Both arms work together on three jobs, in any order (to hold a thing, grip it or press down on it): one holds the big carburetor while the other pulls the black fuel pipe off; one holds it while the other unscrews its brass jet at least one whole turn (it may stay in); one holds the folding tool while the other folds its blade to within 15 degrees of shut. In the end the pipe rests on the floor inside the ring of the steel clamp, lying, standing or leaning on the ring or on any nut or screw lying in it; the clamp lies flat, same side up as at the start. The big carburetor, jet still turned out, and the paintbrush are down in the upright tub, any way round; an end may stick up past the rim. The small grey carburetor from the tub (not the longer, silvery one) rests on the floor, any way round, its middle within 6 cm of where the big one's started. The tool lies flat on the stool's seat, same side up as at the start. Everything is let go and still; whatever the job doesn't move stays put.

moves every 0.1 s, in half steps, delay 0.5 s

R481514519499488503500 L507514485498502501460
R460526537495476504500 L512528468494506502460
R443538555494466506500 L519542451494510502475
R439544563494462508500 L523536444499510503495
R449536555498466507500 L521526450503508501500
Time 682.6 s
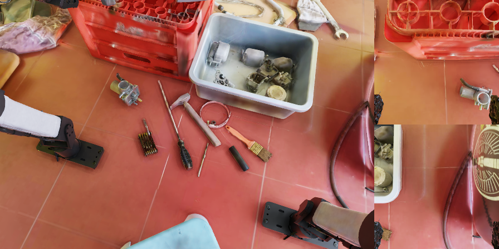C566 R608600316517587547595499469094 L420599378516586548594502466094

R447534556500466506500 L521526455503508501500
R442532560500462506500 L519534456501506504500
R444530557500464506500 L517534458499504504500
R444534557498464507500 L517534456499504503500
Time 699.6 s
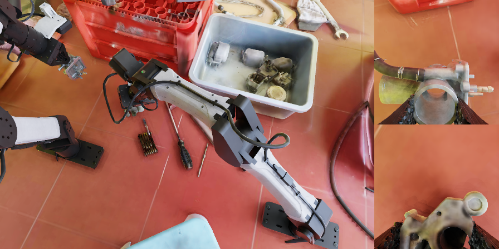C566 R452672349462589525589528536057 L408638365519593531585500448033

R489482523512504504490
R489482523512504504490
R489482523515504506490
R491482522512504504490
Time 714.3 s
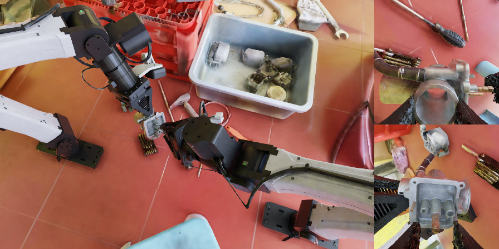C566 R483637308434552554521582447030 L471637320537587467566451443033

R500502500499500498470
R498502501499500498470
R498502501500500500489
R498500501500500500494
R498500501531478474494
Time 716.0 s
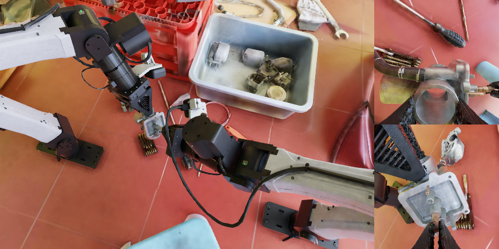C566 R482636308434553554574557535007 L471637320537587467567451444033

R496498501612416409494
R496498501612416409494
R496498499611416409494
R496498501611416409494
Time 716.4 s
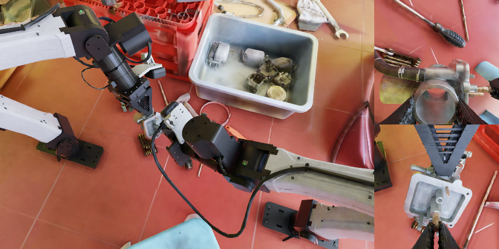C566 R482636308434553554561496579007 L471637320537587467567451444033

R496498499611416409494
R496498499611416409494
R498500501611416409494
R498500501581440434494
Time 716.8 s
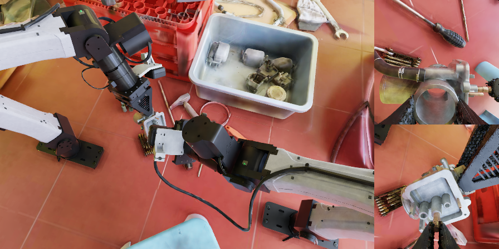C566 R482636308434553554512437576007 L471637320537587467567451444033

R498500501552462459494
R498500501526480478514
R498500501515490488514
R498500501509494495511
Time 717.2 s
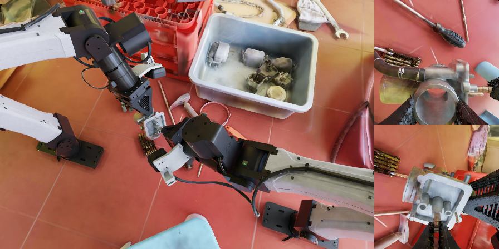C566 R482636308434552554456415529007 L471637320537587467567451444033

R498498501505496496500
hold
L499502503499494503490
R500500500472522524500
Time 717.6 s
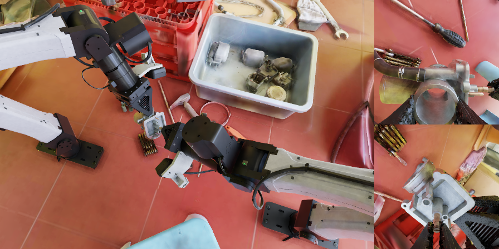C566 R482636308434552554436423497014 L471637320537587467566451443033

R500502500443544549500
R500502500418564568500
R499502498403574582500
R499502498396578586500
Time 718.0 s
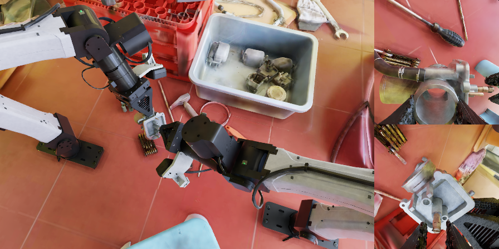C566 R482636308434552554435424494019 L471637320537587467565450442033

R499500498393580589500
R499500498391582590500
R499500498392582592500
R499500498390584593500
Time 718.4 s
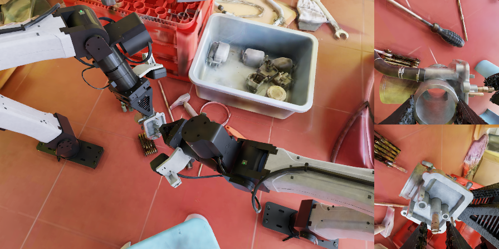C566 R482636308434552554453415525019 L471637320537587467565450443033

R499500498390584593500
R499500498390584593500
R499500498390584593500
R499500498390584593500
